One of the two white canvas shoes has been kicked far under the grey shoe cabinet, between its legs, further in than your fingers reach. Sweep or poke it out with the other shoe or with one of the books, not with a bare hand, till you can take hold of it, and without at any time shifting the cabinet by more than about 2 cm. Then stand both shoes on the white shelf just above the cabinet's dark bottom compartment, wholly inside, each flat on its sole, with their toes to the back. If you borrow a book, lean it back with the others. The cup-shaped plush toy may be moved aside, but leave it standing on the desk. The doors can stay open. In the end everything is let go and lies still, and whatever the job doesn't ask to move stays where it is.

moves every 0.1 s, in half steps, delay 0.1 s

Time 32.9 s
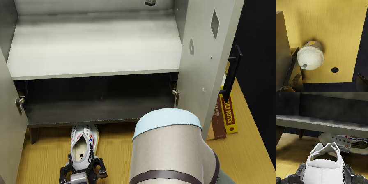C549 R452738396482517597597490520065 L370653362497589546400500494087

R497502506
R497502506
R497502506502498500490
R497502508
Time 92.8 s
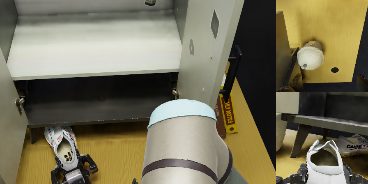C549 R440740397459517589590490543062 L370653362497589546400500494087

R488502531
R487502533502496500490
R488500531
R487500533502496502490
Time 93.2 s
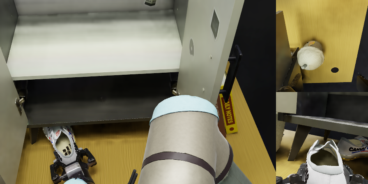C549 R438741402457516589589489545062 L370653362497589546400500494087

R486502530
R484502530
R482500530
R484500530500498500490
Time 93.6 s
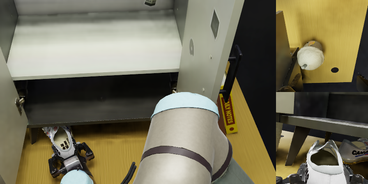C549 R435741408456515588588490546062 L370653362497589546400500494087

R484502530
R484502528
R484502530502498500490
R484502530
